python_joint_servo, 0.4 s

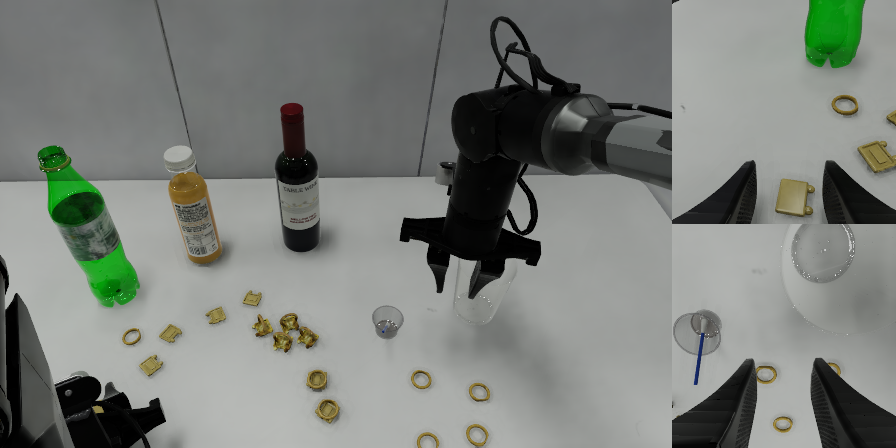R joints 23 114 -85 -1 68 36, 362 -169 114, 0 0 -100, -26 -97 0, 29. L joints -62 123 -19 -86 -65 -10, 247 249 37, 78 42 -46, 47 -88 -2, 37. Camera -8 -31 561, 72 1 -69, 1 -100 0
right.servo_j([0.397, 1.990, -1.483, -0.017, 1.183, 0.623])
right.gripper.move(0.029)
left.servo_j([-1.086, 2.142, -0.331, -1.496, -1.131, -0.179])
left.gripper.move(0.037)

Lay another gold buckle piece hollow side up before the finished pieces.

right.gripper.move(0.030)
left.servo_j([-1.087, 2.148, -0.341, -1.501, -1.138, -0.179])
